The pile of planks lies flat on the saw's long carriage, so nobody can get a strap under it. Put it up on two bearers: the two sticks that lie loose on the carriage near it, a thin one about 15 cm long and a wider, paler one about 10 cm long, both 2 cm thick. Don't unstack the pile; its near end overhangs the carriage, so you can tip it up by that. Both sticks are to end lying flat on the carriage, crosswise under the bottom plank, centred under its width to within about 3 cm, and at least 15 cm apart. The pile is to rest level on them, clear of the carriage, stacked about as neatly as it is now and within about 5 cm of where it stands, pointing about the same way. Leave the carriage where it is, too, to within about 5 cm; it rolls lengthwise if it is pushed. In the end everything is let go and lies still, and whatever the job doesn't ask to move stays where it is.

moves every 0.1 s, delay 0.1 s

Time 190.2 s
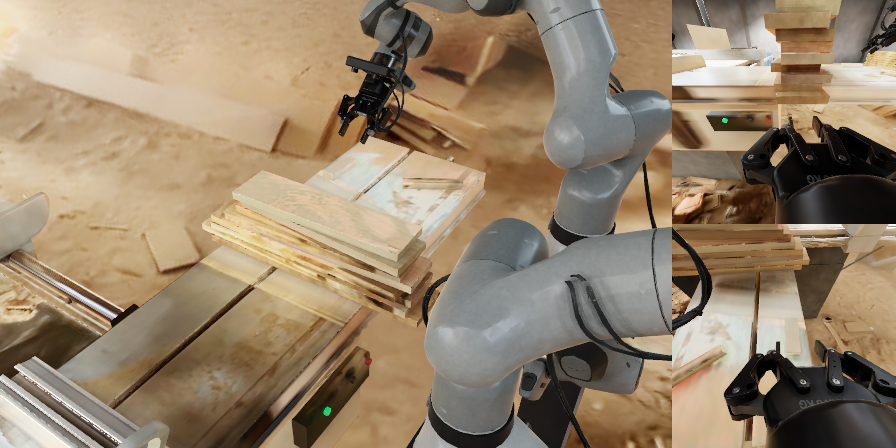C536 R510704615457569442420500560063e587592565 L550725474419524553555500584040e623612376

R495526492 L479505517
R496526493 L475505519
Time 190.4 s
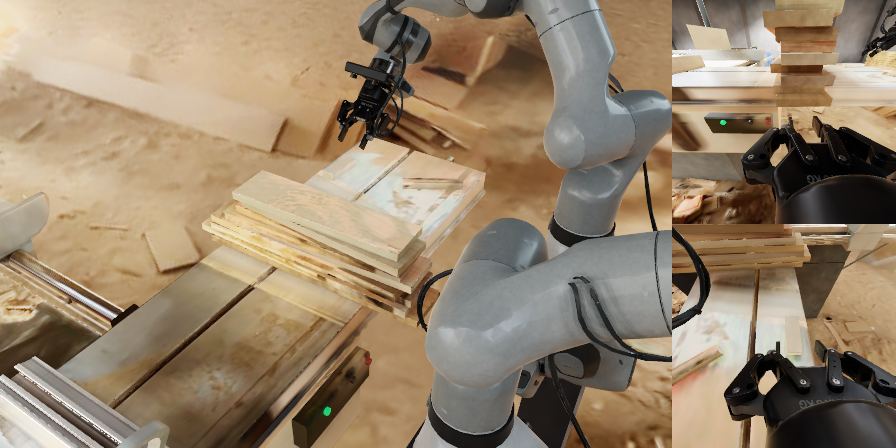C536 R510708613457569442420501560063e586593566 L547726476419524553555500584040e624615377

R497521496 L476504517
R499513499 L484502512
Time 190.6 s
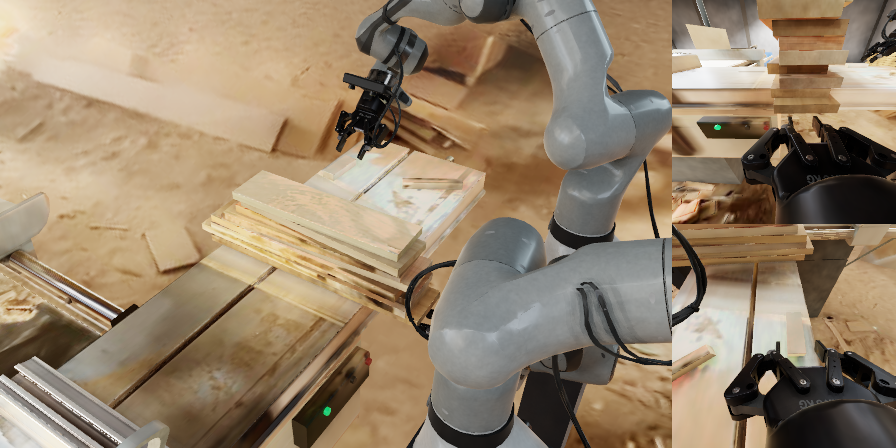C536 R509714612457569442420501560063e585596567 L541726480418524553555501584040e626620379

R499510499 L491501508
R499506499 L498501503
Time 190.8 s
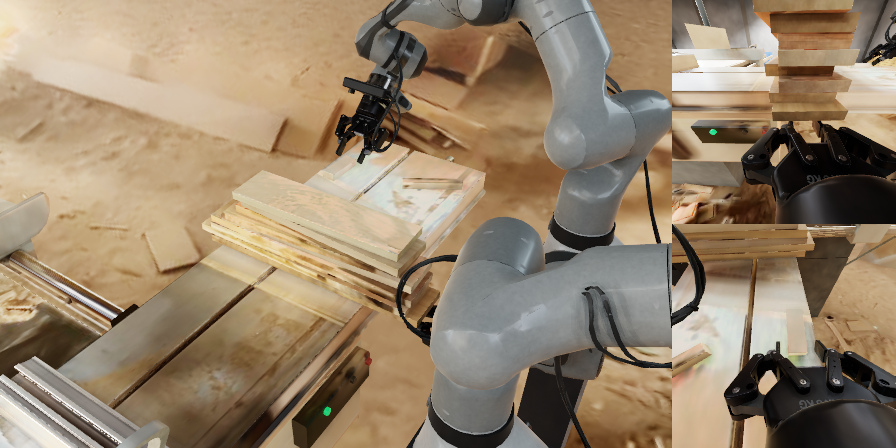C536 R509717612457569442420501560063e584597567 L538727482419524553555501584040e627623381

hold
hold
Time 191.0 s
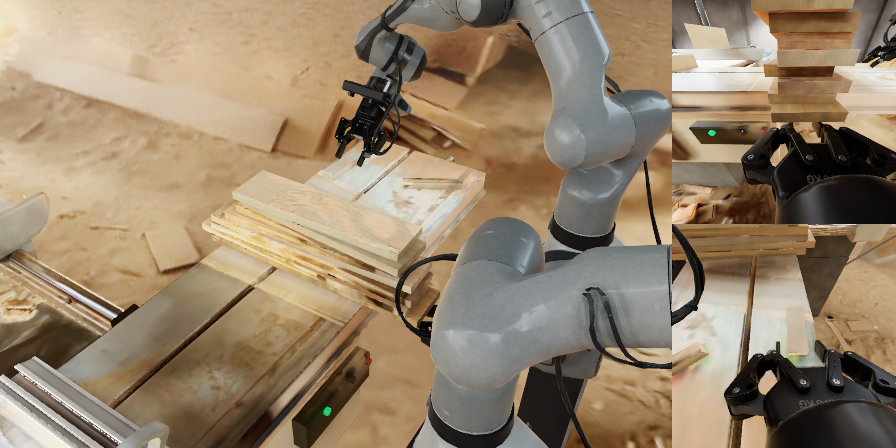C536 R508718611457569442420500560063e584598568 L538727482419524553555501584040e627623381

hold
hold
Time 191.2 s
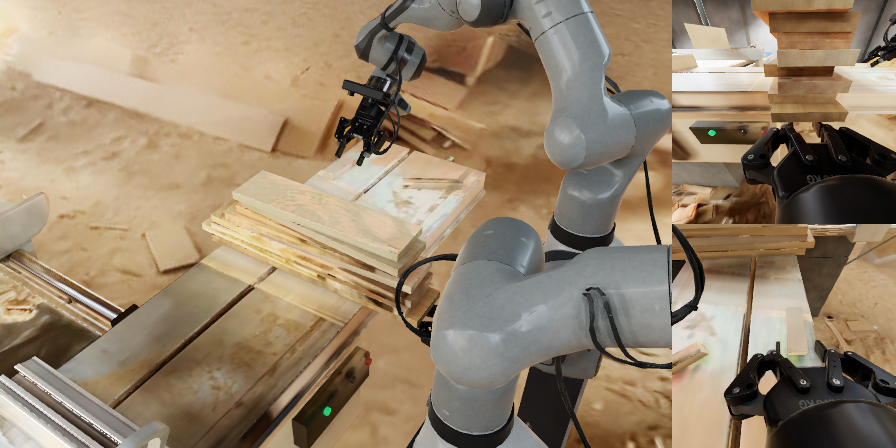C536 R508718612457569442420500560063e584598568 L538727482419524553555500584040e627624381

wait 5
R500500500500500500460 L499498501
R500500500500500500460 L499496501
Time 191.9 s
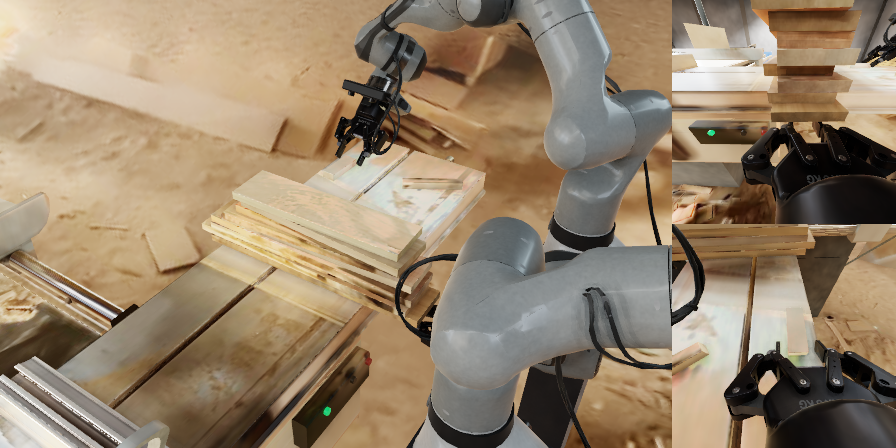C536 R508717612457569442420500560061e584598568 L538727482419524553555500584040e627624381

R500500500500500500460 L500493500
R500500500500500500460 L501490499
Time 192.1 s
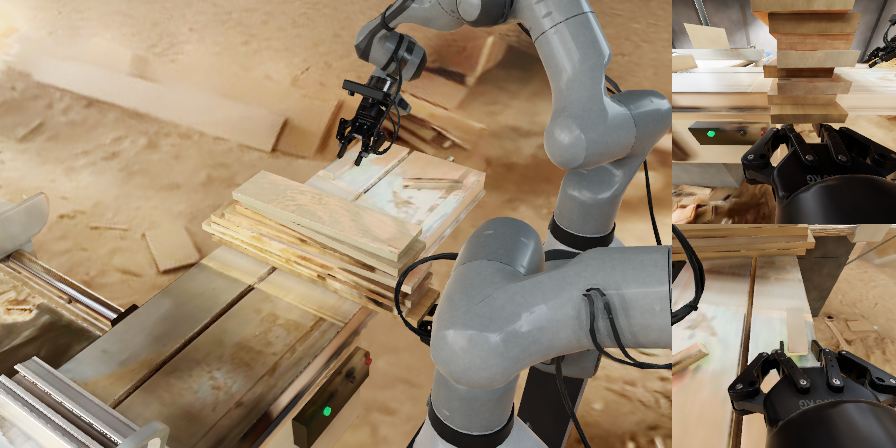C536 R508717612457569442420500560046e584598568 L538726483419524553555500584040e627623381

R500500500500500500460 L501486499
R500500500500500500465 L499480500
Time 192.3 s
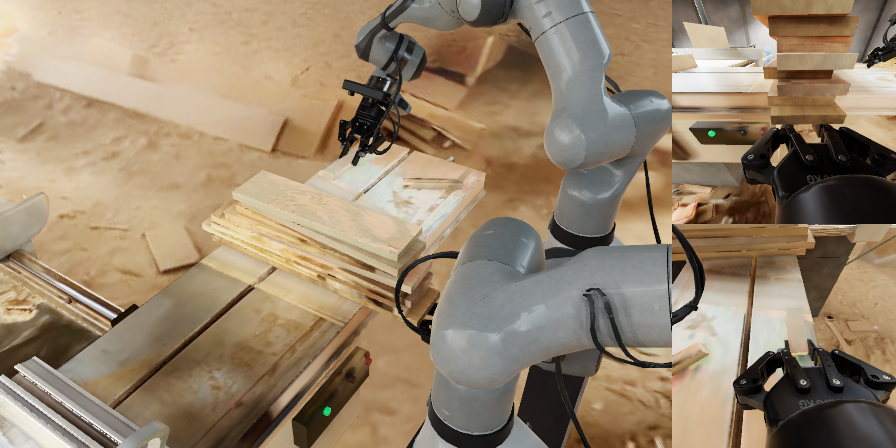C536 R508717612457569442420500560035e584598568 L538725482419525553555500584040e626622381

R500494498500500500465 L498477501
R501489496500500500465 L497470501
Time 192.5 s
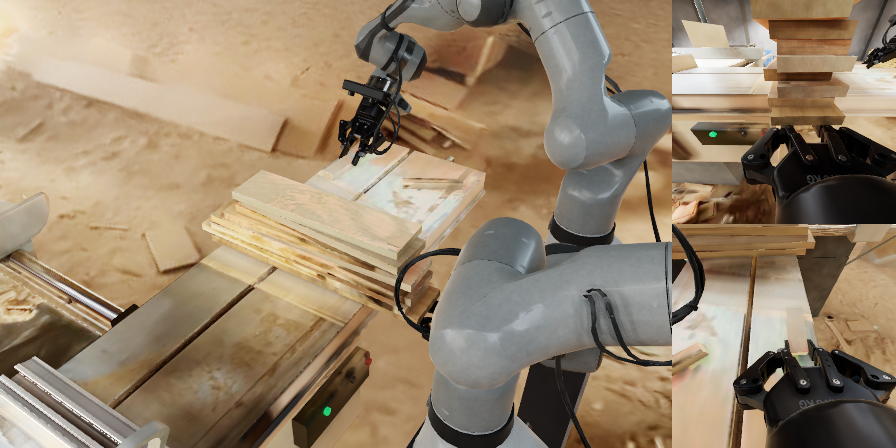C536 R508717611457569442420500560035e584597567 L538723482419526553555500584040e626620380

R508482483 L496469501
R514480472 L496470501
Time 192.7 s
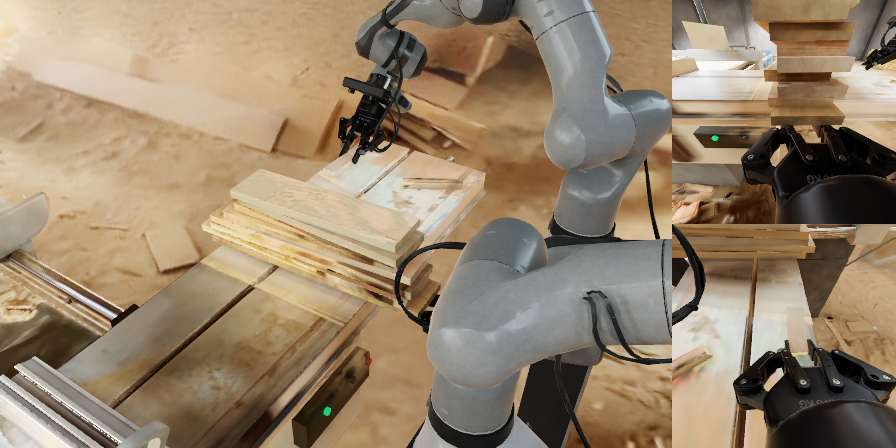C536 R509714610457569442420500560035e585594566 L538719483419526553555500583040e625616379

R521483455501499500490 L496471502
R523487447 L495470502
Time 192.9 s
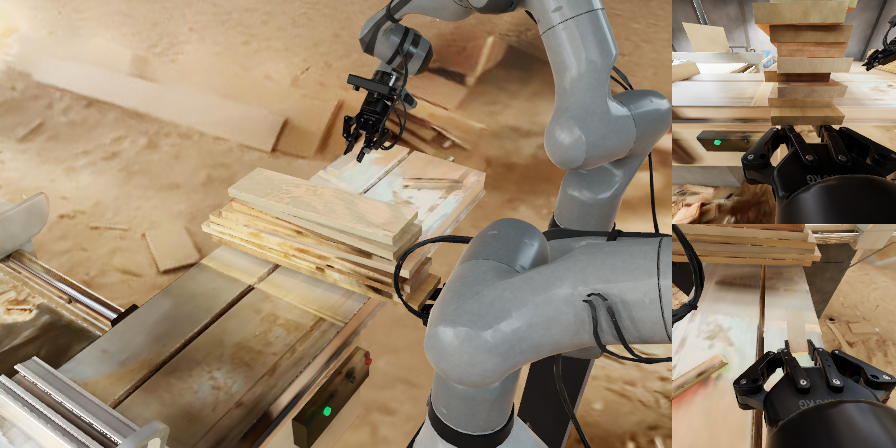C536 R512710603457569442420501559035e587588562 L538715483419526553555500583040e623613377

R525494440501498500490 L495471502
R525497441 L494471502e490478494
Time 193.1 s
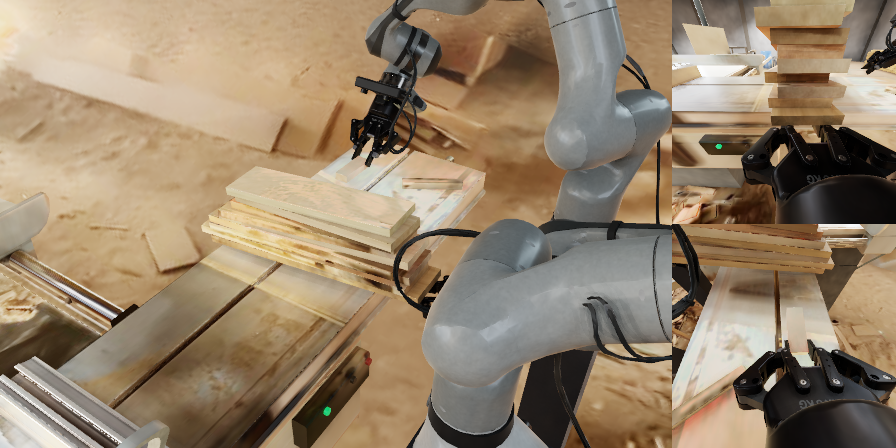C536 R517708591458569441419501558035e590579555 L538711483419526553555500583040e622610376

R523499442500499500490 L494472502e489479495
R522500441500499500490 L494472502
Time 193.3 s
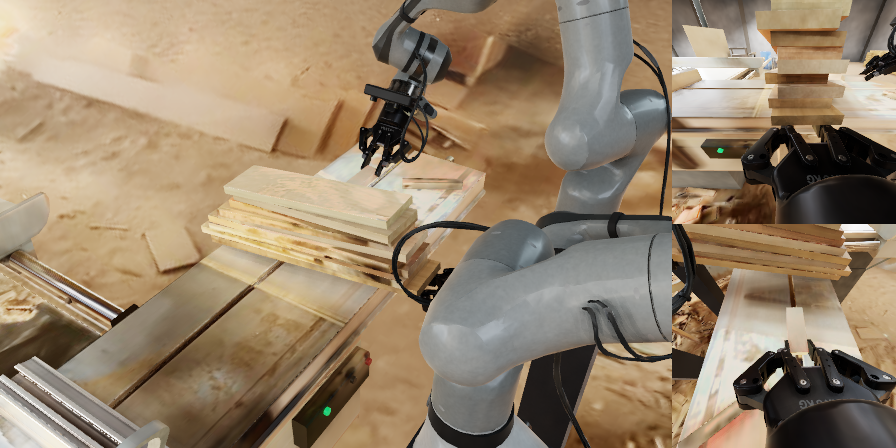C536 R523707579459569441418501557035e592573549 L537707483419525554555500583040e620607375

R520502440501498500490 L494475502
R519503441 L494477502
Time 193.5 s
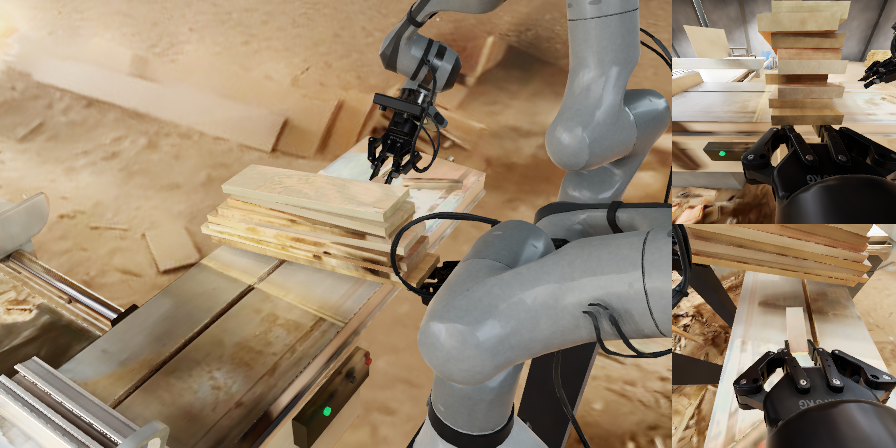C536 R527707566460569440417501556035e595569543 L537703484419526553555500583040e619603374

R517506440501499500490 L495484501
R514507440501498500490 L496487501
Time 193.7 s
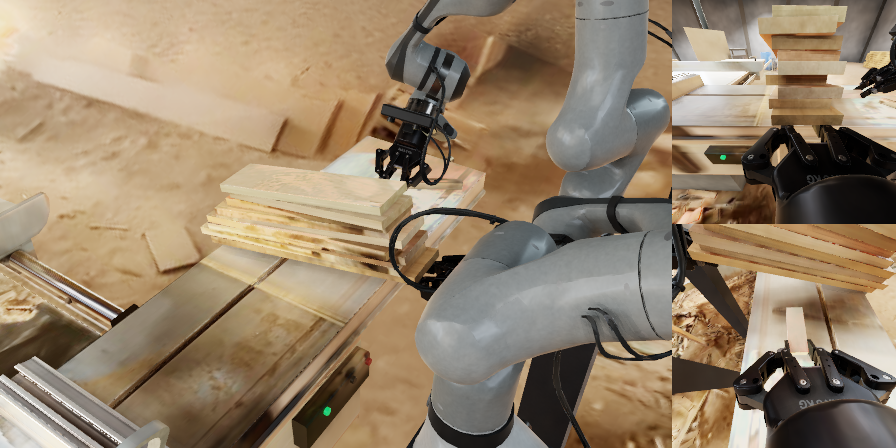C536 R531708554460569440417501555035e597565537 L536700484419525554555500583040e617602373

R507510449 L496491501
R501510458 L497491501e496491502
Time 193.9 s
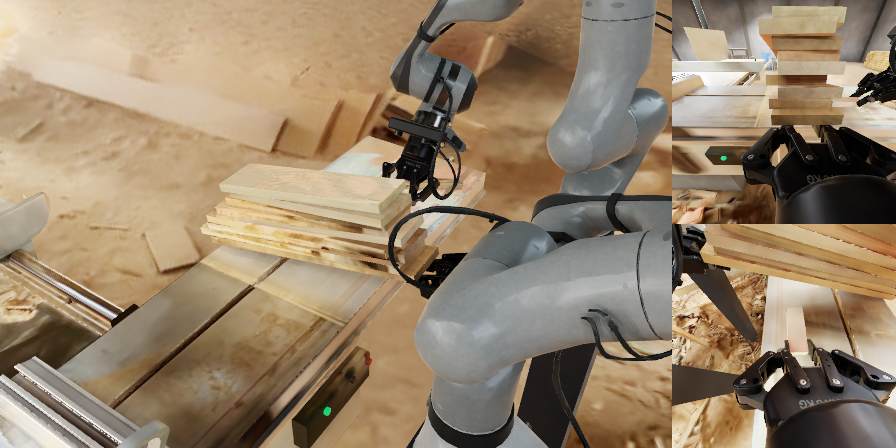C536 R534710541461569439416501554035e598563532 L536699484419526553555500583040e617601373

R496507474 L497492500e496491503
R495506484 L497493500
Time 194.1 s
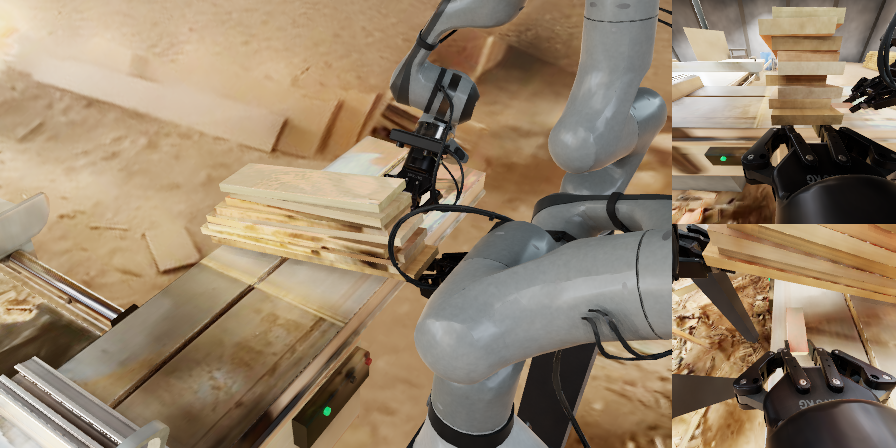C536 R534711533461569439416501554035e597562530 L536699484420525554556500583040e617600373

R496502496 L497493501
R499502499 L497493501
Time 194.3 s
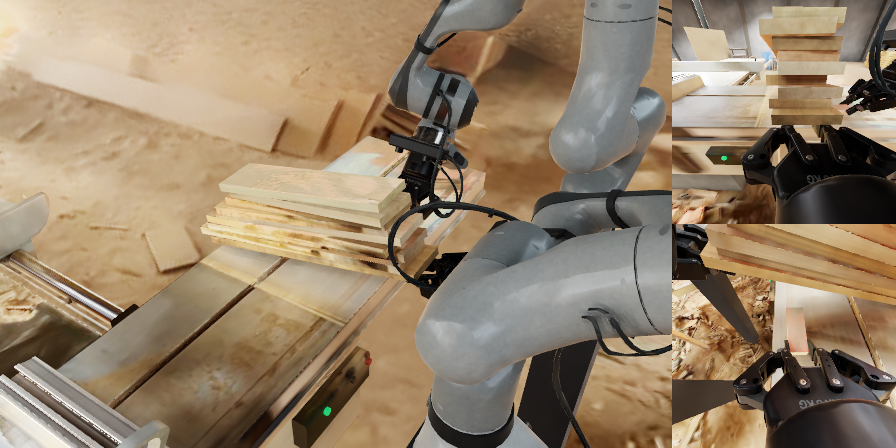C536 R533712531461570439416500554035e596562529 L536699484419526553555500583040e616599374

L497493501
L497493501
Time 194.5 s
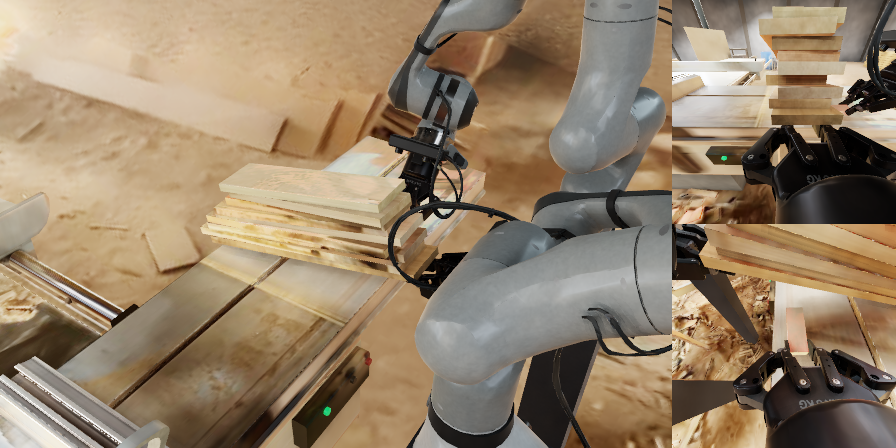C536 R533712531461570440416500554035e596562529 L536699484419526553555500583040e616599374

L497493501
L497493501
L498494501
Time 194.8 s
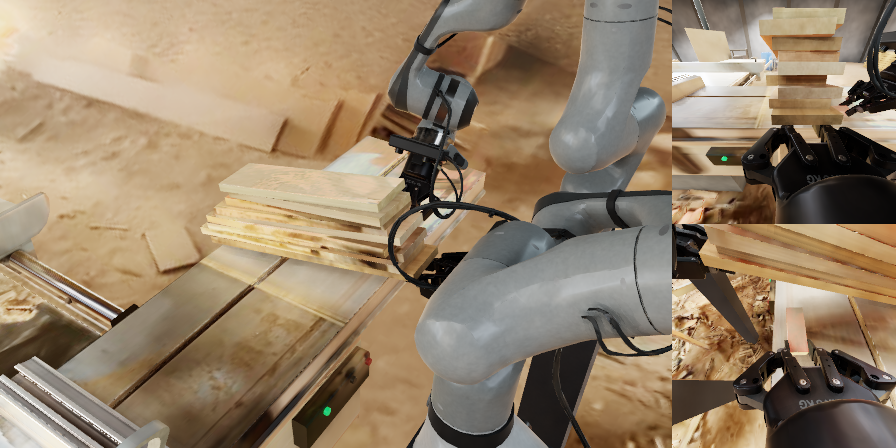C536 R533712531461570440416500554035e596562529 L536698484419525553555500583040e616599374

L498497501
L499498500
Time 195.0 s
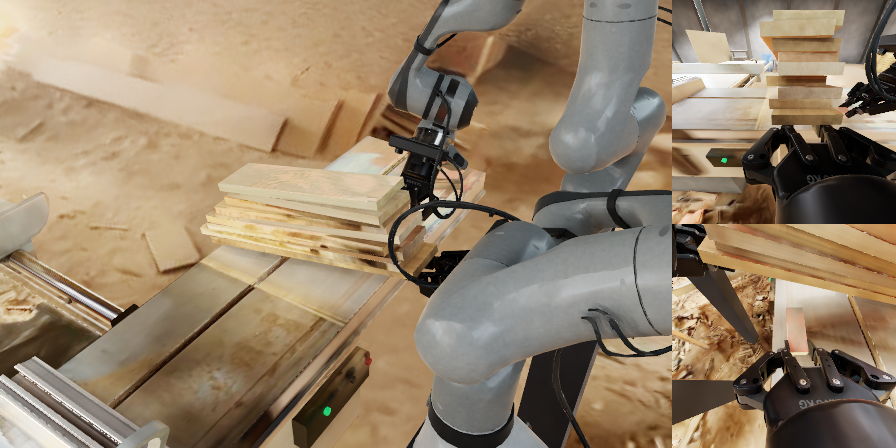C536 R533712531461570440416500554035e596562530 L535698484419524553555500584040e616599373

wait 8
R497500497
R495500493
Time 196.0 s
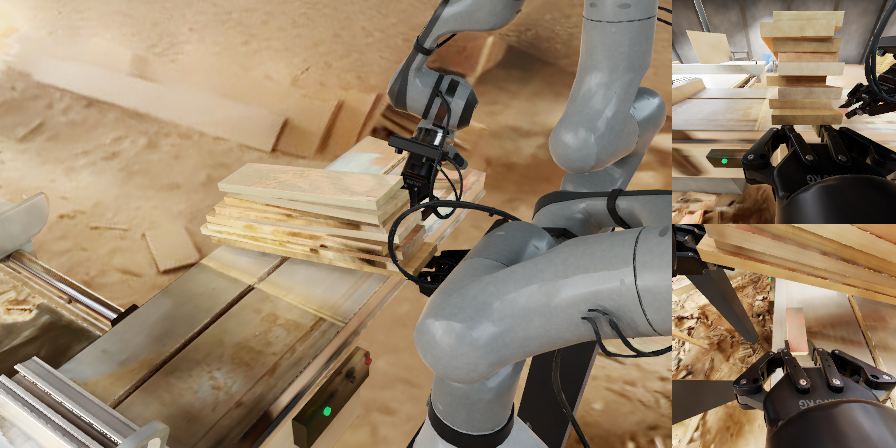C536 R533712531461570440416500554035e596562530 L535697484419524553555500584040e616599373

R489501484500499500490
R486503478
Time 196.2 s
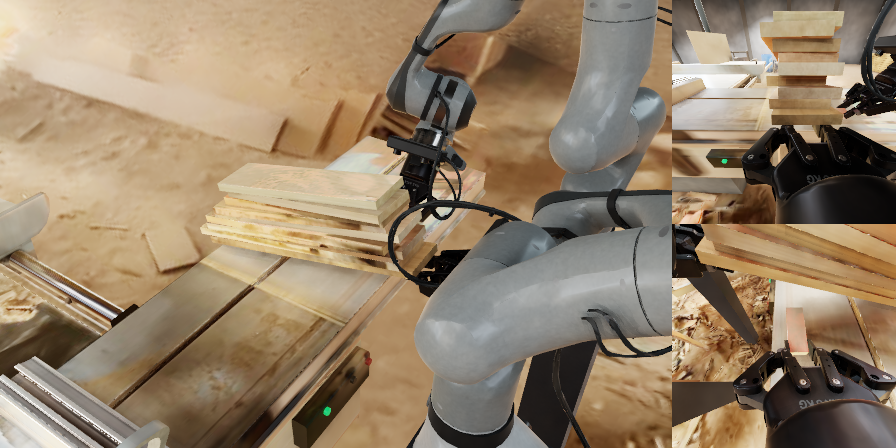C536 R532712529461569439416500554035e595562529 L535697484419524553555500584040e616599373

R481504470
R478505468
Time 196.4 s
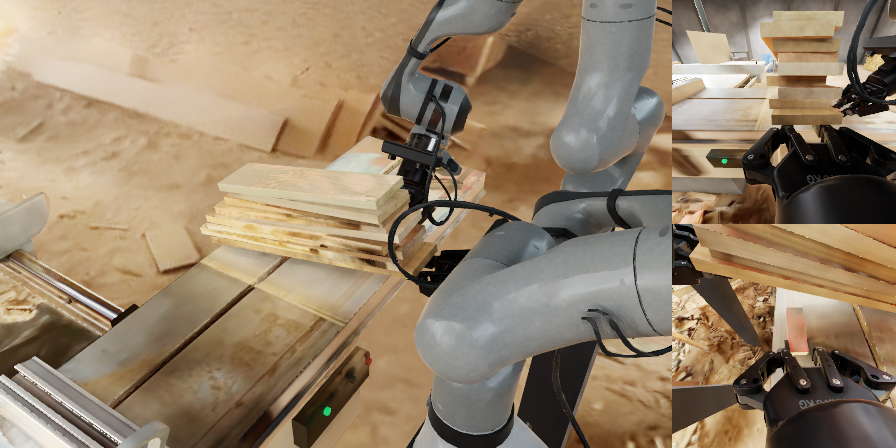C536 R529713524462569439415500553035e594563528 L535697484419524553555500584040e616599373

R478505467
R479506469
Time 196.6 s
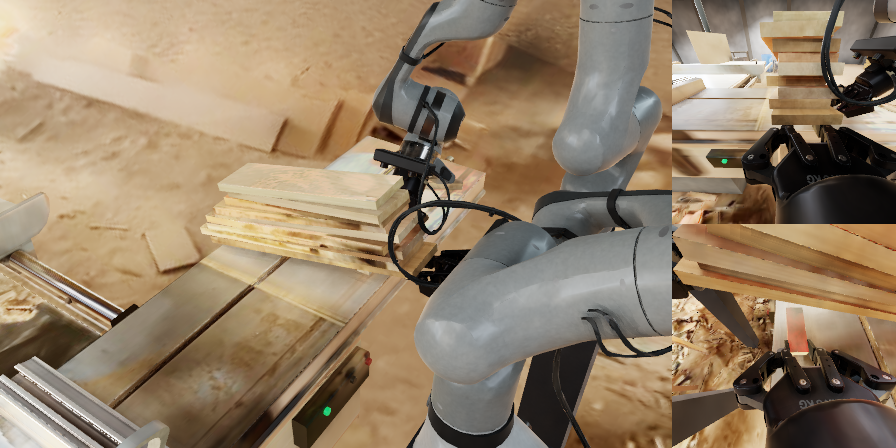C536 R524714517462569439415500553035e591563527 L535697484419524553555500584040e616599373

R484506476
R487505483
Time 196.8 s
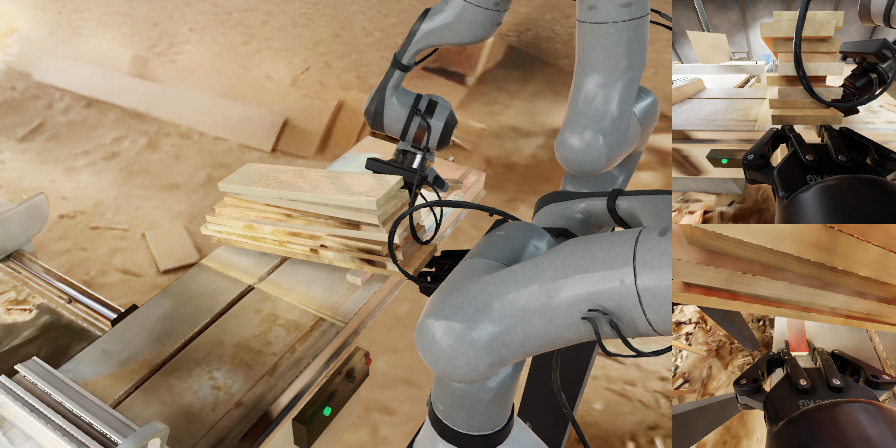C536 R520715510462570439415501553035e589564526 L535697484419524553555500584040e616599373

R492505490
R495506494
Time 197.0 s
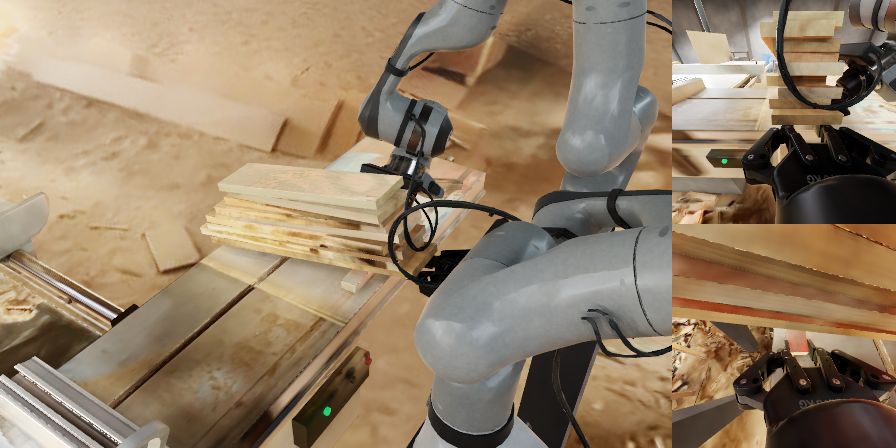C536 R518716507462570439415500553035e587565526 L535697484419524553555500584040e616599373

R498505497
R499502500
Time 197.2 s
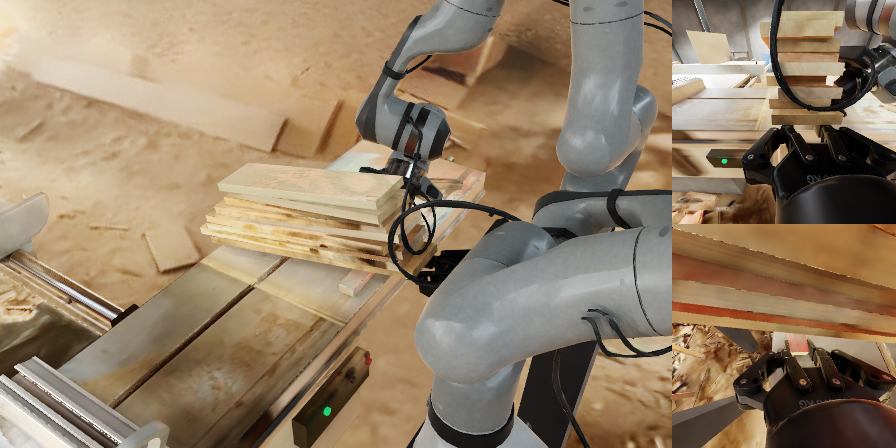C536 R517717506462569439415500553035e585565526 L535697484419524553555500584040e616599373

hold
hold
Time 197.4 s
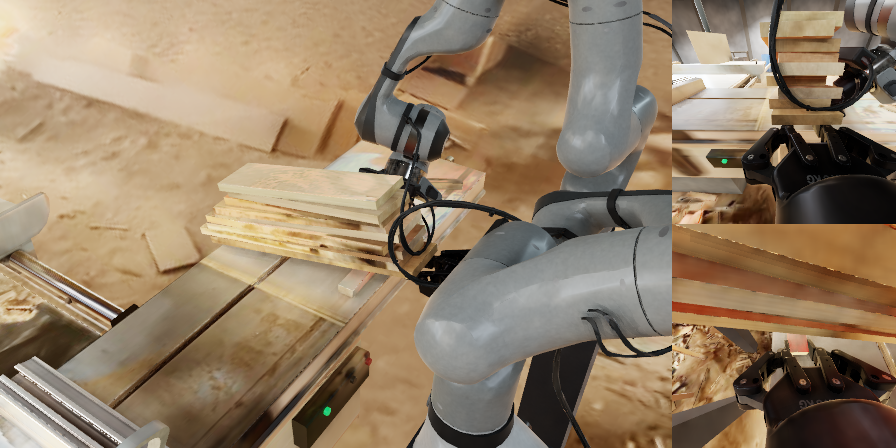C536 R517717506462569439415500553035e585566526 L535697484419524553555500584040e616599373

hold
R500500500500499500515
R501500500500499500515
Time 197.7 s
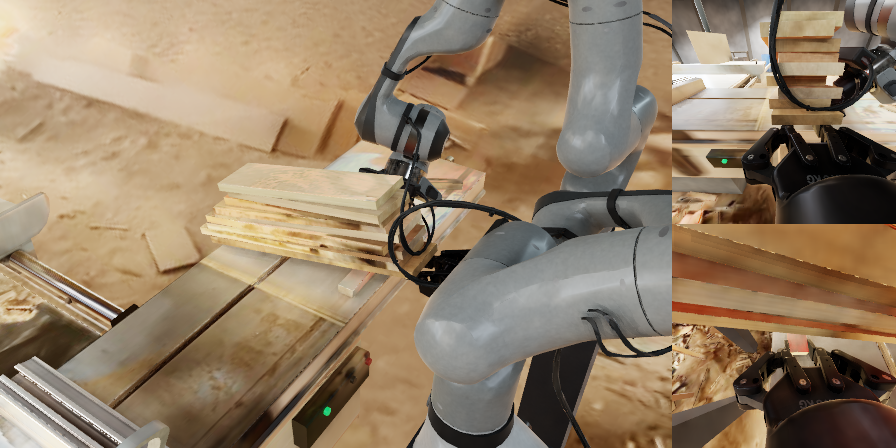C536 R517717506462569439415500553035e585566526 L535697484419524553555500584040e616599373

R501500500500499500515
R501500500500500500515
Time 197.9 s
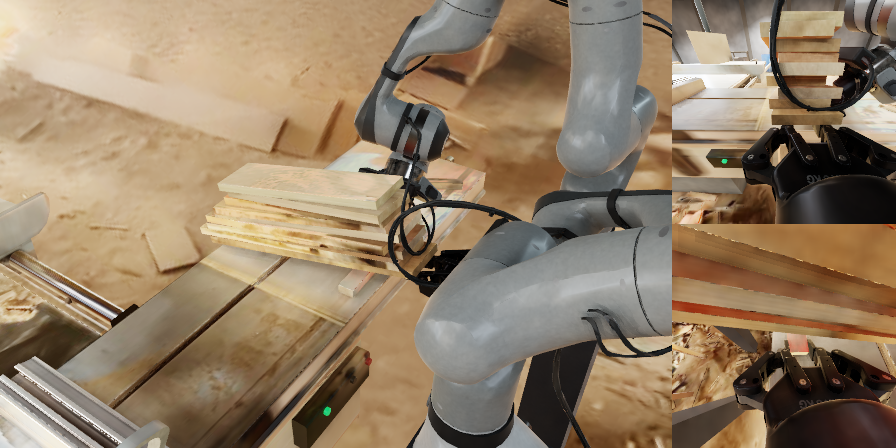C536 R517717506462569439415500553038e585566526 L535697484419524553555500584040e616599373

R503498505500500500508
R506495509
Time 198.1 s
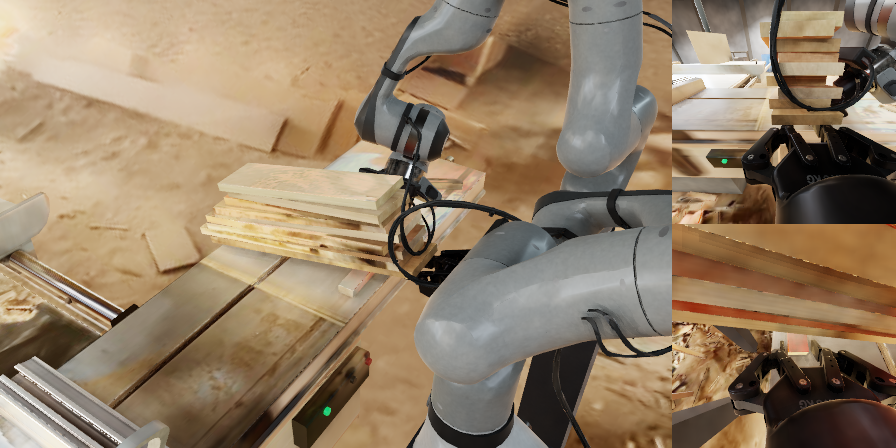C536 R517717506462570439415500553050e585566526 L535697484419524553555500584040e616599373

R513488519500501500500
R519483526499502500500
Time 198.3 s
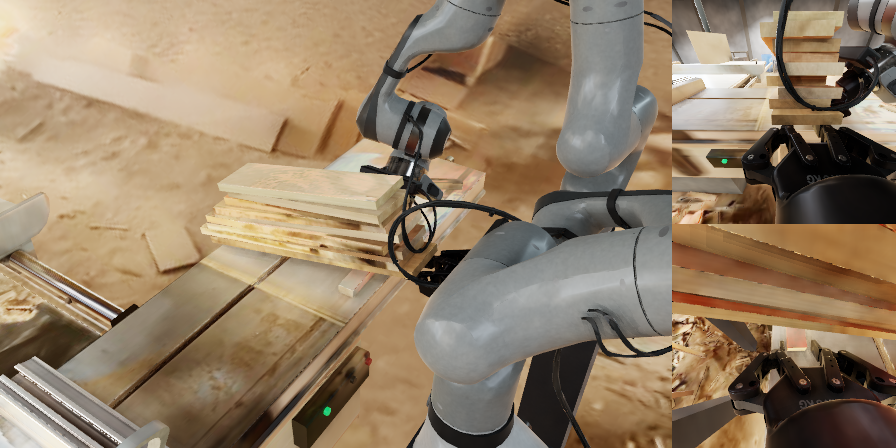C536 R518717509462570439415500553050e587565526 L535697484419524553555500584040e616599373

R527478538500509499500
R533476545501515499500
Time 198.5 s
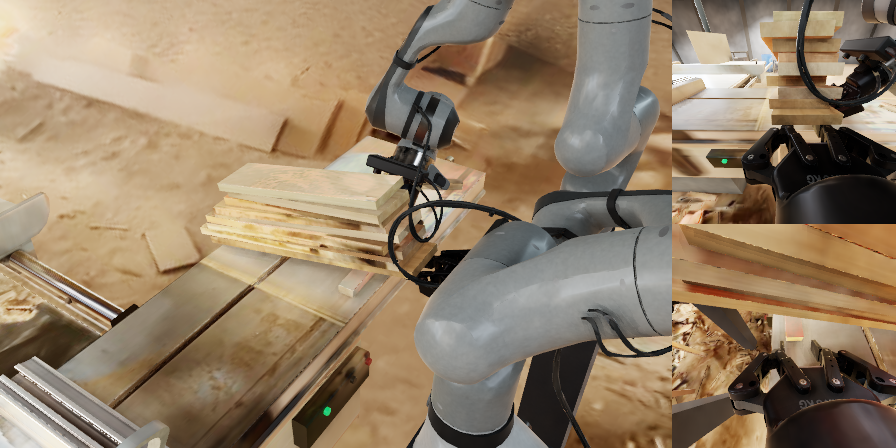C536 R522713516460570441417500556050e592562525 L535697484419524553555500584040e616599373

R538476547502518499500
R539477546501519499500
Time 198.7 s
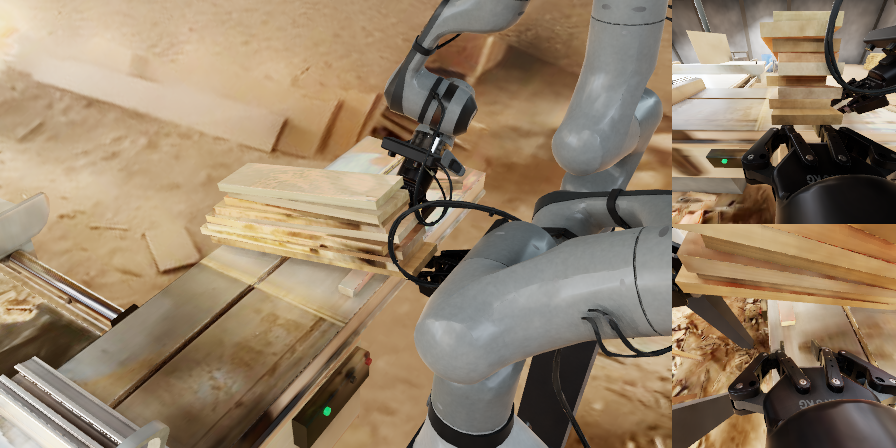C536 R529708526453571448425500566050e600559521 L535697484419524553555500584040e616599373

R540482548501519498500
R541484549500519498500
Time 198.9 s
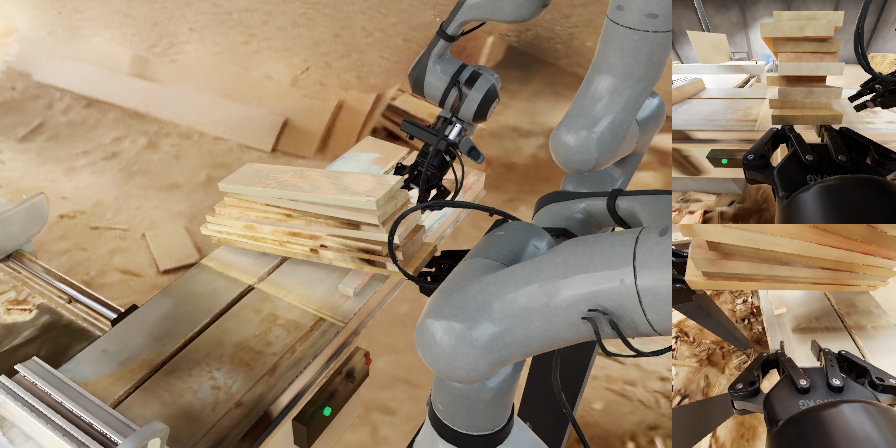C536 R537704537447572456436499577050e608556516 L535697484419524553555500584040e616599373

R541487549500519498500
R541488549501519499500
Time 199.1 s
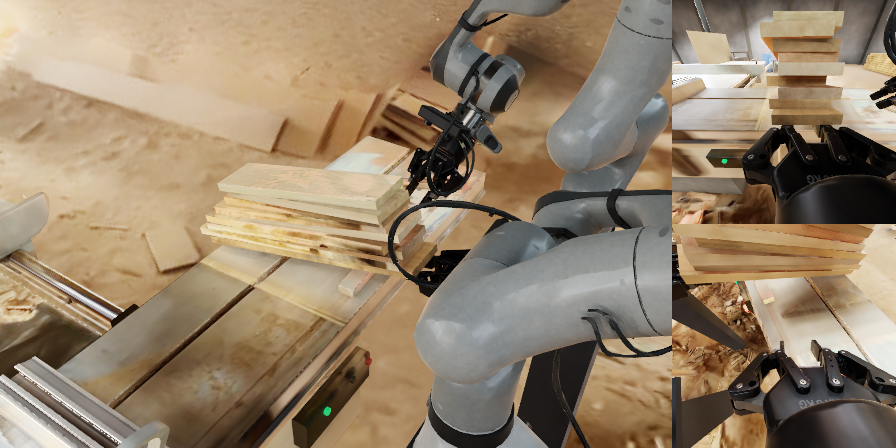C536 R546701548442574465448500585050e613555513 L535697484419524553555500584040e616599373

R542492549501518498500
R542493549500518498500
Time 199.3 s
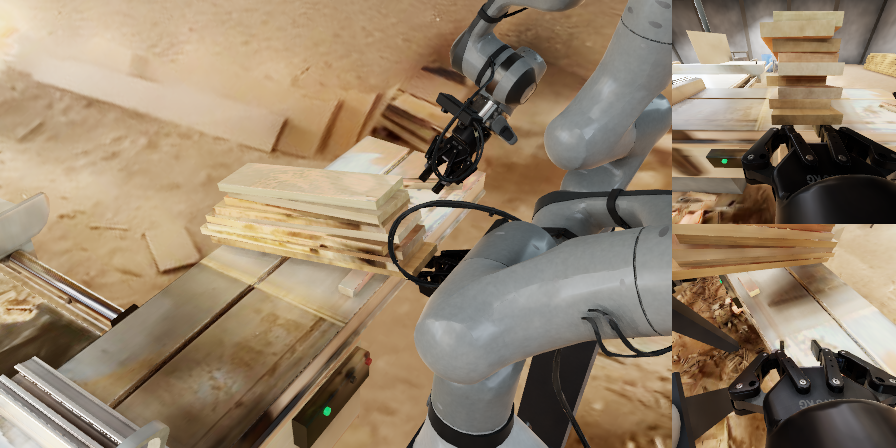C536 R554699559439575474461499592050e617555511 L535697484419524553555500584040e616599373

R541497548500518498500
R541500548500518498500
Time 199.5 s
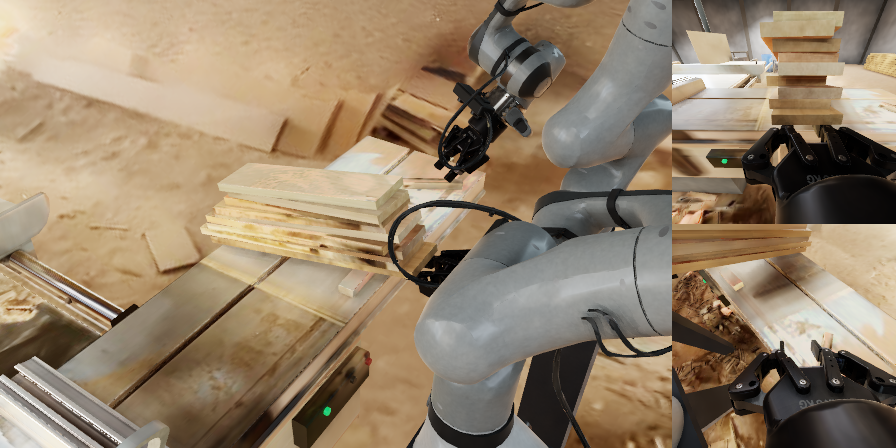C536 R563698570437576484474500597050e620555511 L535697484419524553555500584040e616599373

R534506539500516498500
R526509533499514498500
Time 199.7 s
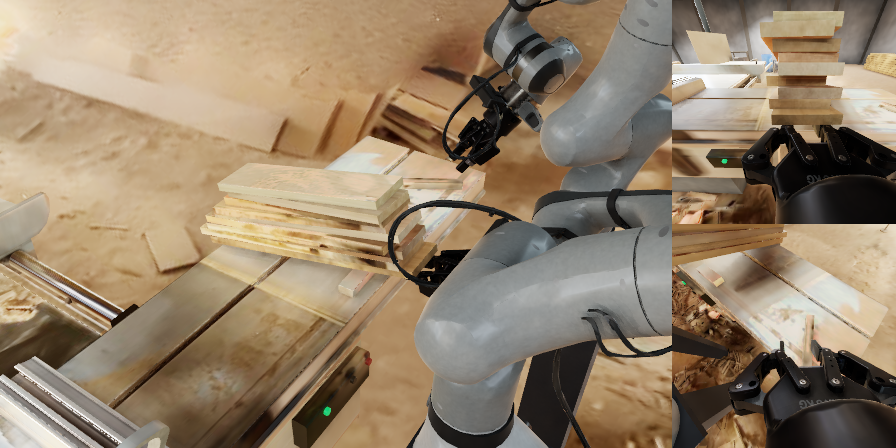C536 R572699579436577492488500599050e621555513 L535697484419524553555500584040e616599373

R514510518500511499500
R507509509500507499500
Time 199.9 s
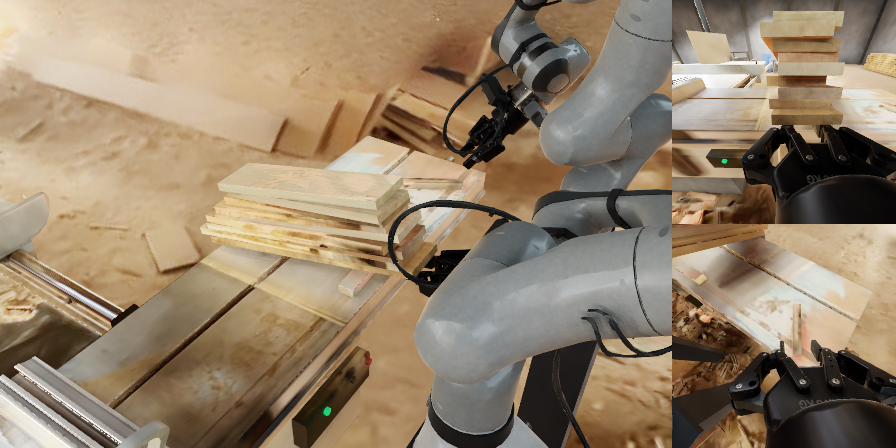C536 R577701585437578498497500600050e620555517 L535697484419524553555500584040e616599373

R501505502500503500500
R499502501
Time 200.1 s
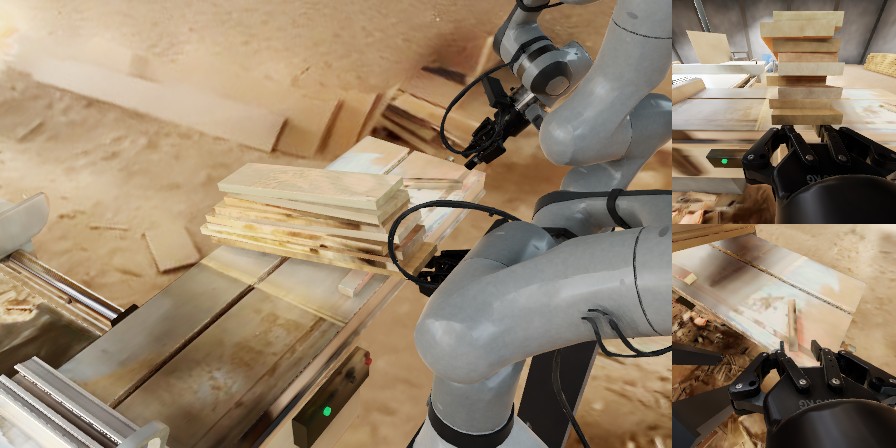C536 R578702587437578501502500600050e619556519 L535697484419524553555500584040e616599373

R498499500
hold
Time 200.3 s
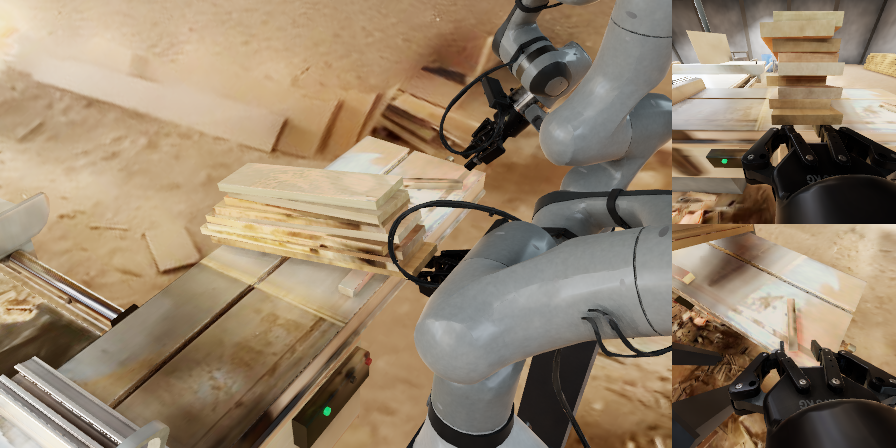C536 R578703587438578501502500600050e619556519 L535697484419524553555500584040e616599373

hold
hold
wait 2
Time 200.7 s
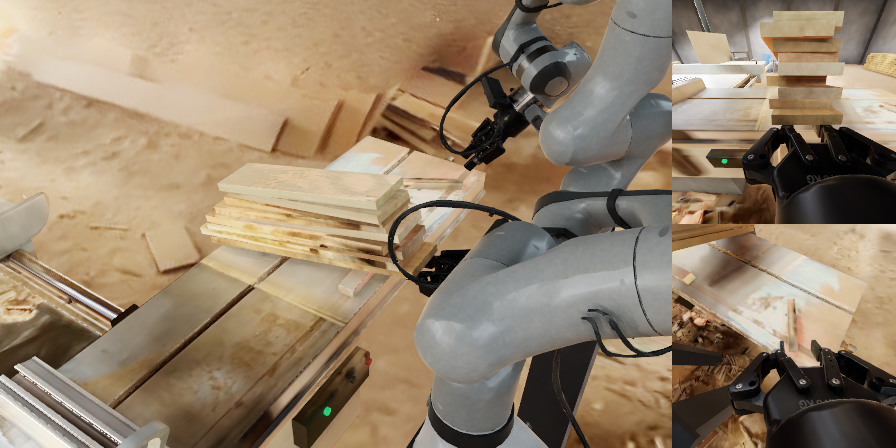C536 R578703587437578501502500600050e619556519 L535697484419524553555500584040e616599373

hold
hold
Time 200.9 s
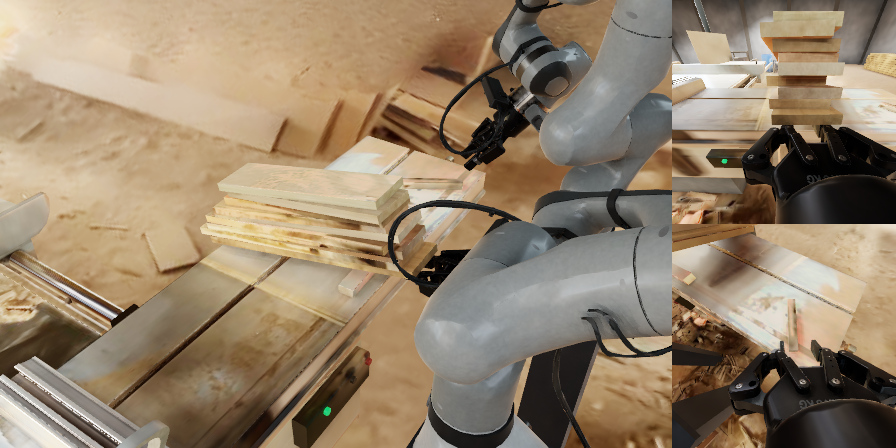C536 R578702587437578501502500600050e619556519 L535697484419524553555500584040e616599373

hold
R498505500
R497509500
R495521500
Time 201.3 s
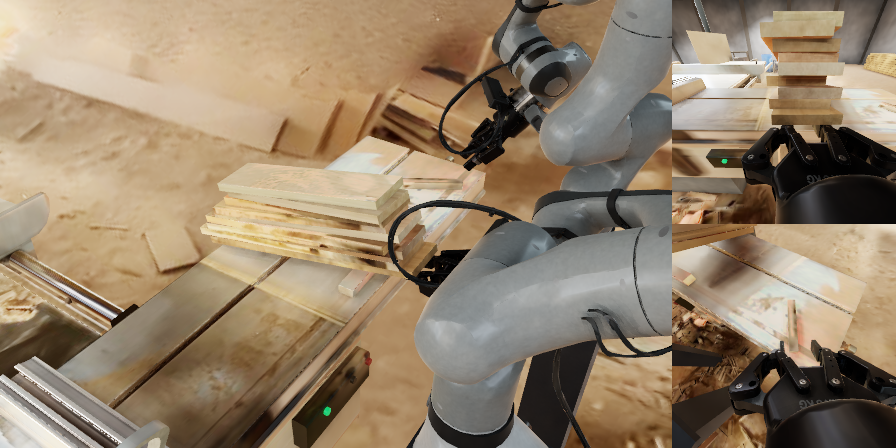C536 R577703586437578501502500600050e619556520 L535697484419524553555500584040e616599373

R493529502
R493529502
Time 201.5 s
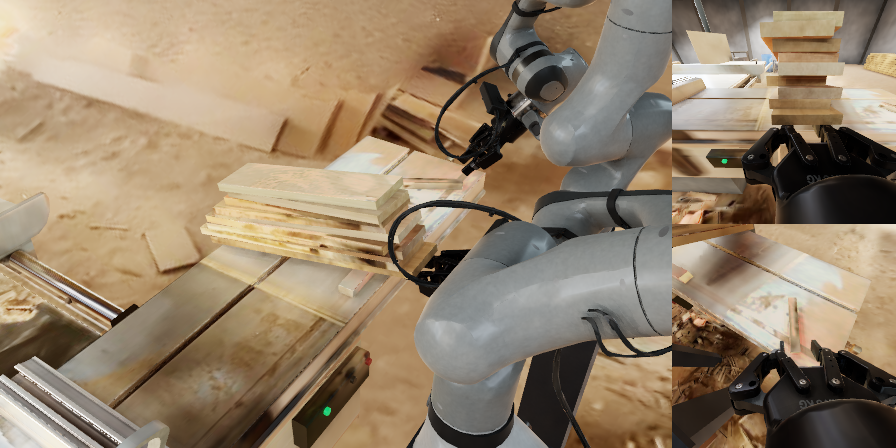C536 R576707586437578501502501600050e617557525 L535697484419524553555500584040e616599373

R494524502
R497515502
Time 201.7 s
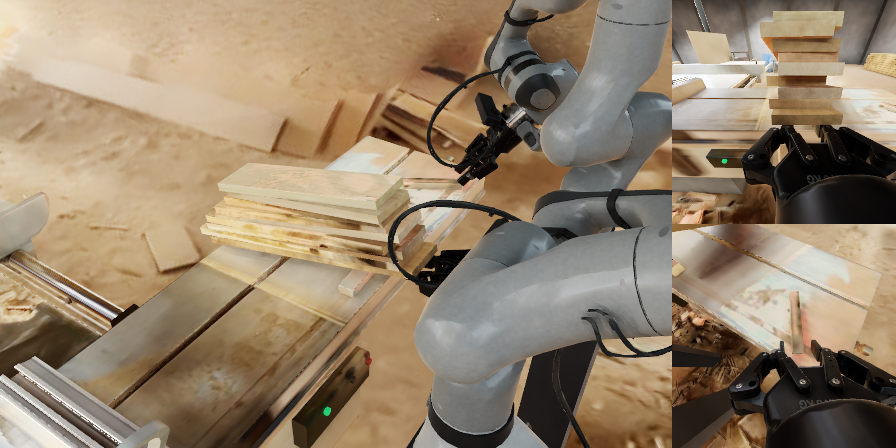C536 R575713586437578501502501600050e613559532 L535697484419524553555500584040e616599373

R498513501
R499507501
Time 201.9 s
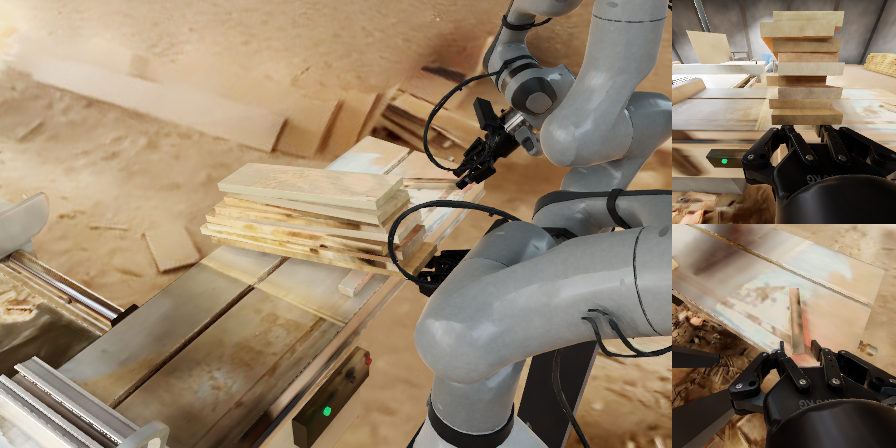C536 R574716586437578501502500600050e612561535 L535697484419524553555500584040e616599373

R499503501
hold
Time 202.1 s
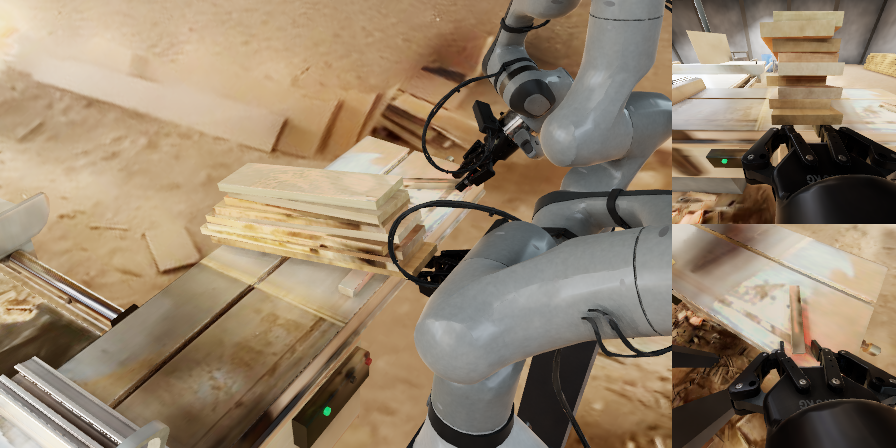C536 R574717586437578501502500600050e611561537 L535697484419524553555500584040e616599373

hold
R500500500500500500460
